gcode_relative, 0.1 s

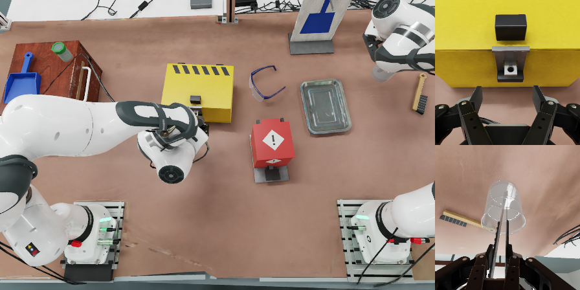R 619 -680 173, 14 -63 -76, 98 17 4, 28. L 368 136 115, 74 -7 -66, -10 -100 0, 69. Camera -39 5 1038, 32 4 -95, -1 -100 -5

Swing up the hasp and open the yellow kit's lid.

T1 G91 G1 X0.0 Y0.0 Z0.0 A0.0 B0.0 C0.0 S0.0
T2 G91 G1 X5.1 Y-0.5 Z-4.4 A0.0 B0.0 C0.0 S66.2
